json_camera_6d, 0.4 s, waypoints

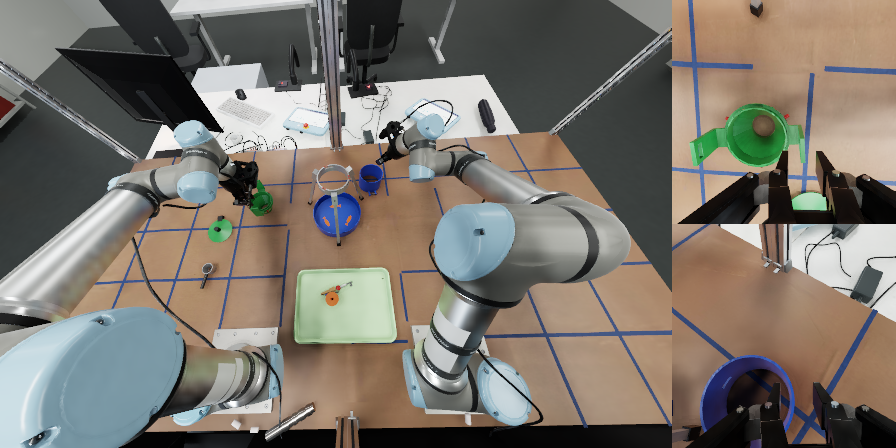R 208 -295 872, -27 0 96, 78 -59 22, 32. L -340 -92 745, 5 41 91, 7 91 -41, 28. Camera 813, -5 -41 -91
{"right": {"position": [0.208, -0.295, 0.872], "rotation": [-0.569, -0.807, -0.156, 0.777, -0.590, 0.220], "gripper": 0.032}, "left": {"position": [-0.340, -0.092, 0.745], "rotation": [0.996, -0.089, -0.015, 0.075, 0.909, -0.411], "gripper": 0.028}}

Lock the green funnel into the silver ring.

{"right": {"position": [0.208, -0.295, 0.872], "rotation": [-0.569, -0.807, -0.157, 0.777, -0.590, 0.220], "gripper": 0.032}, "left": {"position": [-0.351, -0.088, 0.750], "rotation": [0.992, -0.129, 0.003, 0.119, 0.904, -0.411], "gripper": 0.028}}
